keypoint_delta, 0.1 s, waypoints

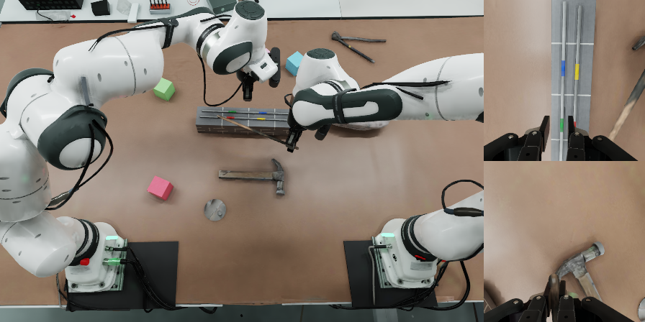R 163 905 384, -7 94 -32, -46 -32 -83, 12. L 14 847 556, 0 100 -1, -5 -1 -100, 25. Camera 1037, -1 94 35, 100 1 0

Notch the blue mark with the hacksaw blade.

R497493490526502533545518548 L501500499499501506499500497
